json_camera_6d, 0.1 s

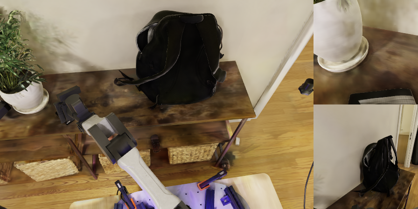R -412 31 1118, -72 -31 63, 69 -45 57, 60. Camera 999, 1 -54 -84
{"arm": {"position": [-0.412, 0.031, 1.118], "rotation": [-0.108, -0.838, -0.535, 0.690, -0.451, 0.566], "gripper": 0.060}}

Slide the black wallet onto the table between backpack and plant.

{"arm": {"position": [-0.405, 0.016, 1.104], "rotation": [0.016, -0.891, -0.454, 0.565, -0.366, 0.739], "gripper": 0.055}}
